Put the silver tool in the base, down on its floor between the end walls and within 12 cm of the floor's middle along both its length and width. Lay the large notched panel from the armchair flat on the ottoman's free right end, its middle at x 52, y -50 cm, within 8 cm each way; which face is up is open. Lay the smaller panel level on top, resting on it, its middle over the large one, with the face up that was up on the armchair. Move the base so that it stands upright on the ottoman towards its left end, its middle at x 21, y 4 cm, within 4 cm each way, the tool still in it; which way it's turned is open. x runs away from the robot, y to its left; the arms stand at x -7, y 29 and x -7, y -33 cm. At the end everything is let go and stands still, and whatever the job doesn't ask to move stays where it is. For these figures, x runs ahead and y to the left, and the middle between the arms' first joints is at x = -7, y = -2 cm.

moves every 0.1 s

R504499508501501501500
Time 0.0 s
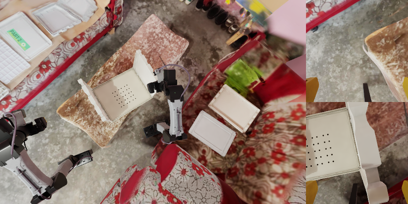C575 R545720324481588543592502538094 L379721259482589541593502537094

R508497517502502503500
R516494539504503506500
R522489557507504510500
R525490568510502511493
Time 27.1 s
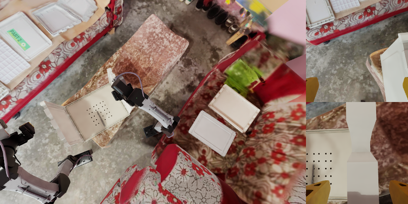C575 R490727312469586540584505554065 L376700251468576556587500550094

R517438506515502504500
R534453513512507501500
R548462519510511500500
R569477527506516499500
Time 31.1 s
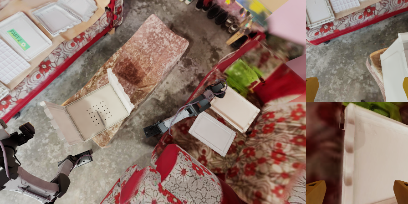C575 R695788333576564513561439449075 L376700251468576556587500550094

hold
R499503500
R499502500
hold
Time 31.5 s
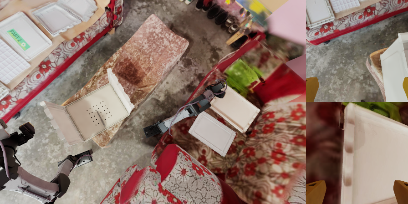C575 R695788333576564513561438450075 L376700251468576556587500550094

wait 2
R502504501500501501500
R505508501499501502500
R513518503498502504500
R519524504498504505500
R523527503498505505495
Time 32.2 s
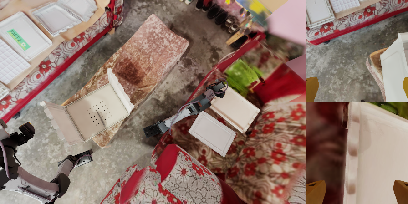C575 R700795335573568510563440451074 L376700251468576556587500550094

R522527502499506505500
R518521499500505503500
R514516498501504501500
R510511496502503500500
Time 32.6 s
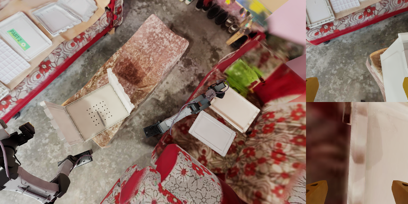C575 R705804335570571506564441450071 L376700251468576556587500550094

R507510496
R505507497
R505504499
R504500501
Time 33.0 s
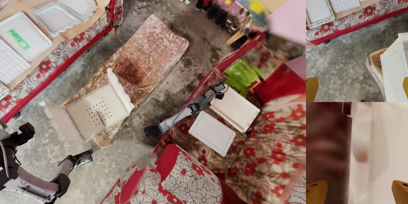C575 R706808333570571505564441450071 L376700251468576556587500550094

R504498502
R503496502
R503496502
R503497501
R503497501
R502497501
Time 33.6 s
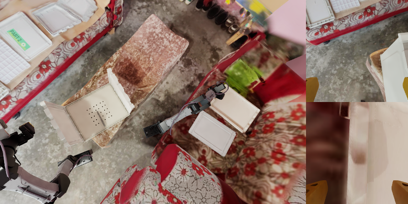C575 R706807333570571505563441449071 L376700251468576556587500550094

R501499501
hold
R500500502
hold
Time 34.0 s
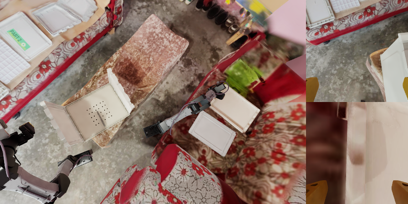C575 R707807333571571505562441448071 L376700251468576556587500550094

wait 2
R501500499
R503500498
R508499494
R511498490
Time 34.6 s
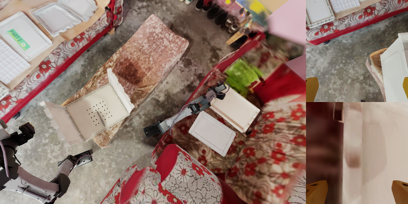C575 R709806333571570506561442447071 L376700251468576556587500550094

R513498486498499500500
R513499484497498501500
R512500485497498501500
R512500487497498501500
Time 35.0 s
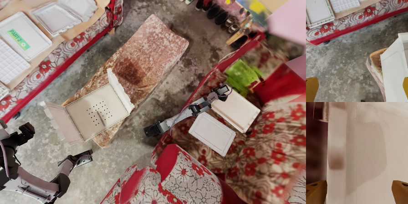C575 R713805330571570507562442447071 L376700251468576556587500550094

R515499482497499500500
R518498479496500500500
R518497476496500500500
R518497476496500499500
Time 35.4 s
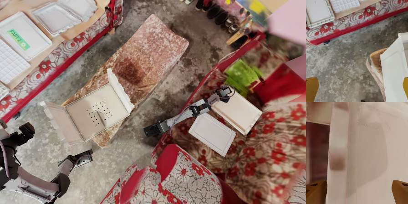C575 R718804326571570508562442447071 L376700251468576556587500550094

R515496478494500497500
R512495481492500496500
R508493486488501492500
R506490488485502488500
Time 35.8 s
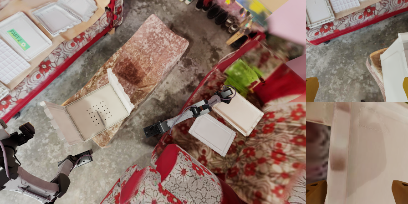C575 R720804324573568508562440449071 L376700251468576556587500550094

R505488485482504485500
R502486479479506485500
R501481476478507485500
R501478474477508485500
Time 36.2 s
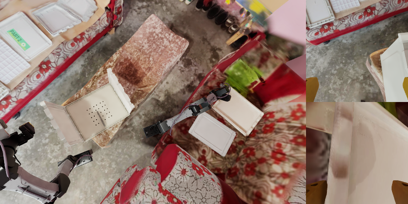C575 R721803328583555504551425457071 L376700251468576556587500550094

R501477472477509484500
R502476470477510484500
R502475468475511483500
R503474466474512481500
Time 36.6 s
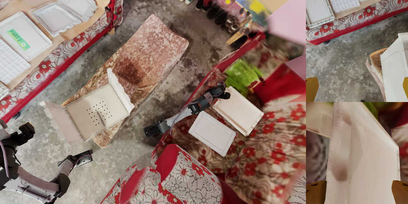C575 R721800329592538498536412469071 L376700251468576556587500550094

R504475467473513480493
R499485471472513483492
R499497470471516485482
R499504475471516486486
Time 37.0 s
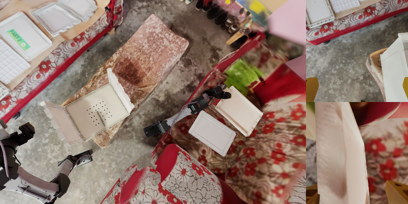C575 R723792325599506485504401487054 L376700251468576556587500550094

R499506482477513491474
R498502488483510496480
R499491493490507498470
R501484497496505497479
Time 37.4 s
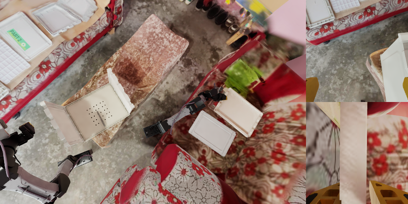C575 R722799321598499478500400503017 L376700251468576556587500550094

R501483499499504497480
R500487499499503497487
R497483501499503497488
R495479503499503497488
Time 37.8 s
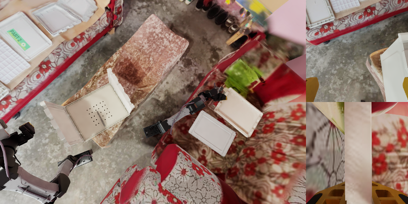C575 R722799321597498477499400503013 L376700251468576556587500550094

R489469509498504497490
R484461511497504497490
R481452515497505497490
R481442520497504496490
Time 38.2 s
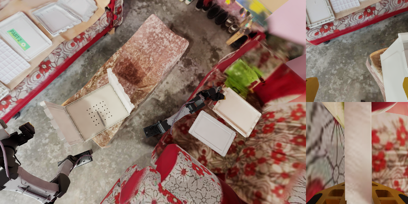C575 R717800323597498475500400505013 L376700251468576556587500550094

R485440518498503495490
R490438514499503494490
R496441509500503494490
R498444505501503493490
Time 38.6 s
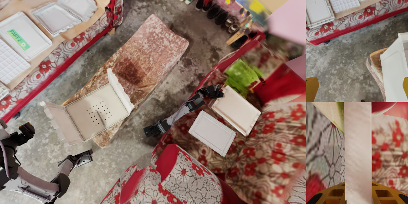C575 R714797326597498475500400508013 L376700251468576556587500550094

R499448504501502494490
R499451504501502495490
R500451505501501495490
R500450506501501494490
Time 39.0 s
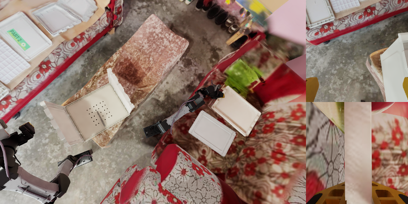C575 R714796325596497473499400508013 L376700251468576556587500550094

R501451507502501494490
R501458506502500495490
R500471505502500496490
R500486502
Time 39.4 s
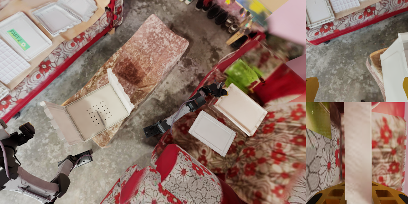C575 R714783327596492473494400506013 L376700251468576556587500550094

hold
R500507499
R500507500
R501507500
R501507500
R501506500
R501506500
R500506500
R500506500
R500506500
R494504501500499501490
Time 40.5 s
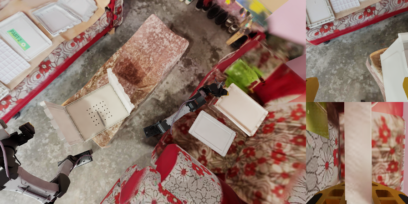C575 R714783327596492472494400506013 L376700251468576556587500550094

R489502502500498501490
R478498503500496501490
R472483507502494500490
R468464512504493497490
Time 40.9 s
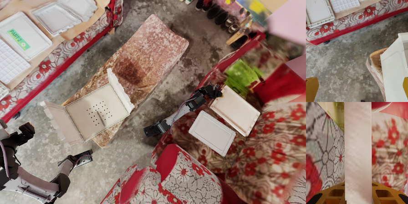C575 R706792325597498475502401512013 L376700251468576556587500550094

R467451516507492495490
R464450516507491495490
R460457513506491496490
R455464511505491497490
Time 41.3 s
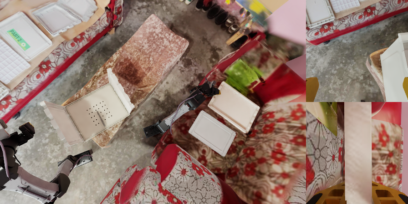C575 R693782329599497483499400508013 L376700251468576556587500550094

R452469511505491499490
R449468511505491499490
R447465512506490498490
R444463511506490498490
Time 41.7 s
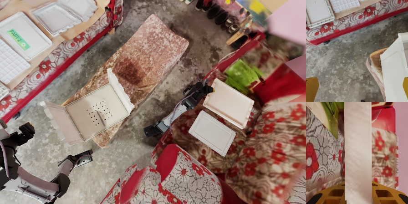C575 R678778332600500492500400508013 L376700251468576556587500550094

R442465510506490499490
R440467510506489500490
R440469509506489500490
R440471510506488500490
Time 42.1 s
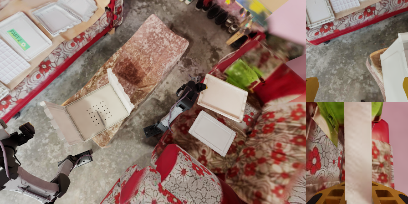C575 R658770336600502506502400507013 L376700251468576556587500550094

R440474510505487500490
R439477512505485500490
R439479514505483501490
R440482517505480501490
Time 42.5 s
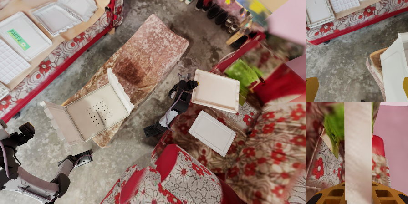C575 R638765341597503524502400506013 L376700251468576556587500550094

R440484519504477502490
R439488522503473502490
R437489524502471502490
R436490526502470502490
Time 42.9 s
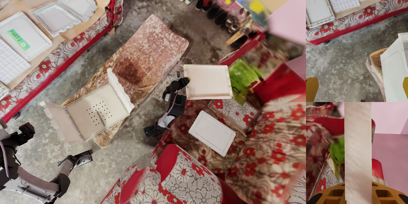C575 R615761350585505553503400505013 L376700251468576556587500550094

R435491526502470502490
R436492525503471503490
R436493523502473503490
R436494522502475503490
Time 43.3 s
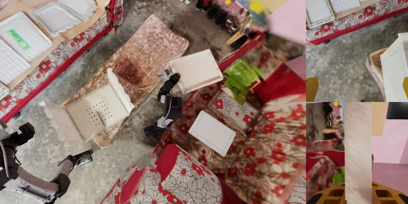C575 R596760358567507574503400507013 L376700251468576556587500550094

R436495520502477503490
R437497518502480503490
R438497517502483504490
R439497517502486504490
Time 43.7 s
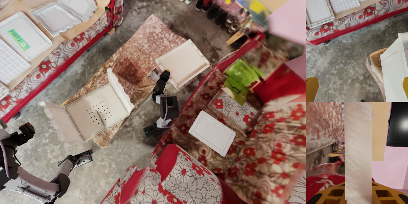C575 R572762364543512589504401511013 L376700251468576556587500550094

R440497519502488504490
R441497522503490504490
R442502521502492504490
R444505519501494504490
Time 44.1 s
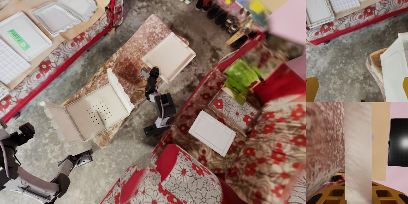C575 R549764370526514595505401513013 L376700251468576556587500550094

R446505518501495504490
R448503518501496504490
R448503518501496504490
R454504517501497504490
